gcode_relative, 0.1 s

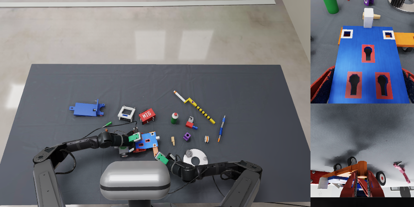R 290 -76 56, 41 56 -72, -81 59 -1, 18. L 403 14 46, 12 -78 -61, -99 -16 2, 86. Camera 65 -30 1208, 45 -3 -89, -3 -100 2

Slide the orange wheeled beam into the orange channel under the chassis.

T1 G91 G1 X0.8 Y0.1 Z0.2 A0.0 B0.0 C0.0 S0.6
T2 G91 G1 X0.0 Y0.0 Z0.0 A0.0 B0.0 C0.0 S45.1
